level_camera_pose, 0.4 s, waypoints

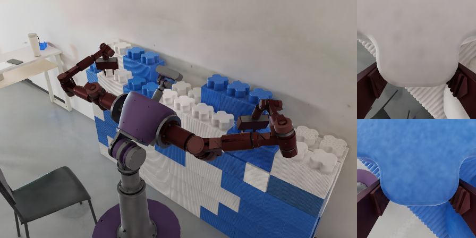R 399 1088 1454, -6 91 42, 99 1 10, 55. L -538 1090 2222, -4 90 43, 100 0 9, 55. Base. Camera 2030, 0 56 83, 100 0 0
R600772613494591542599501510055 L366773806496590543600500509055 B500500500

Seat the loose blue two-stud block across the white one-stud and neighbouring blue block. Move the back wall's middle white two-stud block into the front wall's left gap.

R600776614495591542599500511015 L366776806496591542600500509014
